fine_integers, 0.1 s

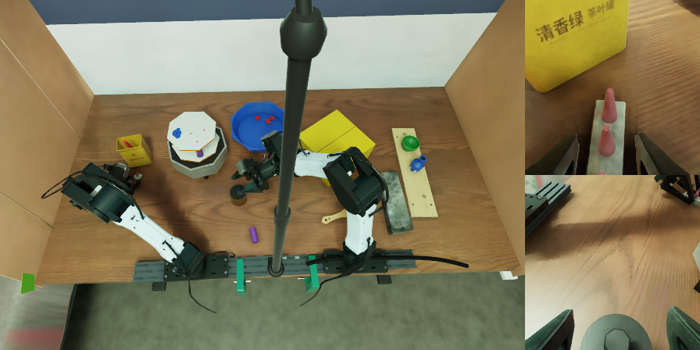R 247 113 114, -27 86 -44, 96 29 -1, 55. L 328 511 18, 73 -36 -59, -45 -89 -1, 36. Camera -189 46 992, 47 -1 -88, -4 -100 0
24720,11280,11433,-12660,-16966,-7771,5533,32795,51141,1751,25640,-6109,13069,3608

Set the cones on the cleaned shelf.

24704,11277,11432,-12658,-16979,-7768,5629,32600,51030,1572,25693,-5998,12867,3563
